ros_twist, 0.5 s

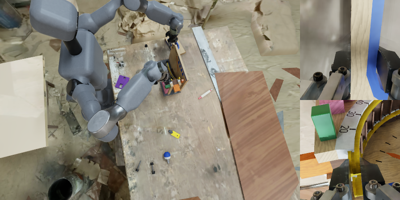R 563 -137 219, 48 17 -86, -16 98 10, 13. L 646 283 14, 1 1 -100, 94 33 1, 25. Camera 379 -507 1088, 3 26 -96, 100 -8 1

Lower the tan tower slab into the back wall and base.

right_twist: {linear: {x: 0.000, y: 0.000, z: 0.000}, angular: {x: 0.00, y: 0.00, z: 0.00}}
right_gripper: {position: 0.000}
left_twist: {linear: {x: -0.004, y: 0.002, z: 0.044}, angular: {x: -0.01, y: 0.01, z: 0.00}}
left_gripper: {position: 0.000}
